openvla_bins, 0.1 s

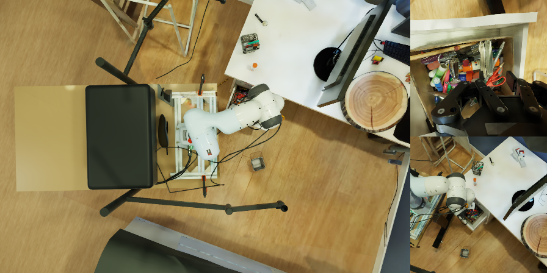R 248 -213 2210, -16 -8 98, -89 -42 -18, 45. Camera 1982, -2 0 -100

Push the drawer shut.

128 128 128 128 128 128 130
